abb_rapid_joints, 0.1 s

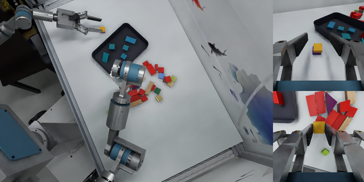R joints 154 -102 -114 -56 19 118 29, 462 -87 84, 0 1 -100, 4 -100 -1, 28. L joints -91 -78 103 -107 -40 50 30, 610 241 75, 66 -57 -49, -65 -76 1, 55. Camera 379 -265 1096, 11 12 -99, 70 -71 0
T_ROB_R: MoveAbsJ [154.4,-102.2,-114.2,-56.0,19.5,118.3,28.7], vmax, fine, tool0;
T_ROB_R: g_MoveTo 27.7;
T_ROB_L: MoveAbsJ [-91.2,-78.1,103.0,-106.5,-39.8,50.1,30.2], vmax, fine, tool0;
T_ROB_L: g_MoveTo 54.8;

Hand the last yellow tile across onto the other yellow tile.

T_ROB_R: MoveAbsJ [153.3,-98.5,-111.7,-61.7,19.1,122.7,18.8], vmax, fine, tool0;
T_ROB_R: g_MoveTo 0.0;
T_ROB_L: g_MoveTo 56.6;
